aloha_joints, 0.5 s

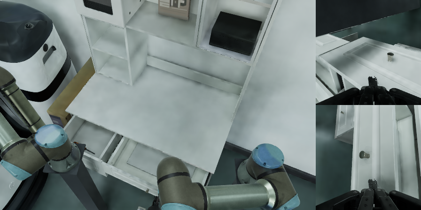R joints 196 -19 109 -163 -137 216, -62 -1 -40, 76 1 -65, 63 -22 74, 0. L joints 140 -18 139 -183 -130 72, 149 562 -14, 24 -69 -68, 29 72 -63, 0. Camera -522 -57 1482, 58 6 -81, 10 -99 0
[2.440, -0.320, 2.434, -3.187, -2.263, 1.260, 0.00, 3.416, -0.335, 1.896, -2.849, -2.395, 3.771, 0.00]

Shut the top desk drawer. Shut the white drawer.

[2.560, -0.229, 2.351, -3.198, -2.326, 1.315, 0.00, 3.416, -0.335, 1.896, -2.849, -2.395, 3.771, 0.00]
